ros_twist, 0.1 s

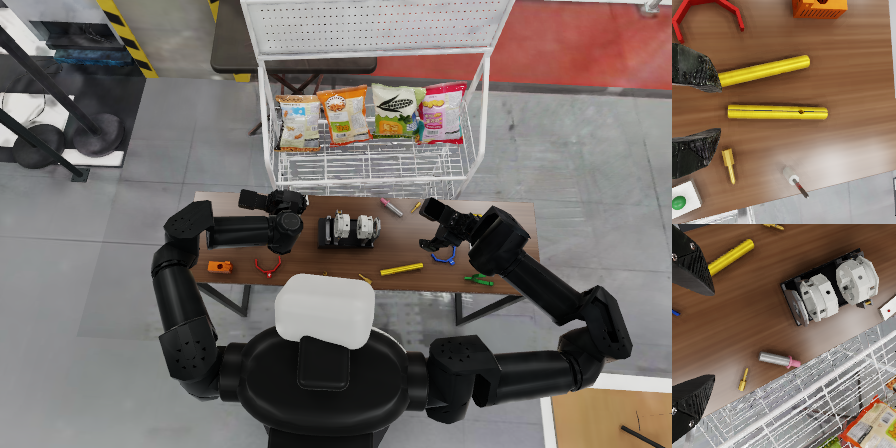R 426 -263 188, 33 31 -89, 89 -41 18, 80. L 450 220 77, 5 33 -94, 99 -13 0, 37. Camera 4 -26 1327, 35 2 -94, 5 -100 -1

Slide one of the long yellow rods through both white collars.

right_twist: {linear: {x: 0.000, y: 0.000, z: 0.000}, angular: {x: 0.00, y: 0.00, z: 0.00}}
right_gripper: {position: 0.080}
left_twist: {linear: {x: 0.019, y: 0.021, z: -0.064}, angular: {x: 0.00, y: 0.00, z: 0.00}}
left_gripper: {position: 0.036}
